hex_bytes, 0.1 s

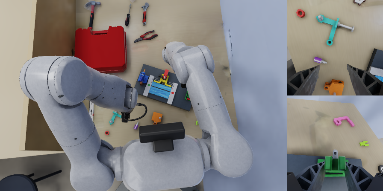R 271 966 343, 49 73 -47, -35 -33 -88, 24. L -72 903 201, -1 100 0, 9 0 100, 44. Camera 1057, 0 95 30, 100 0 0

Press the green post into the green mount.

7ED7F6813800800800FFF800800800800800800713
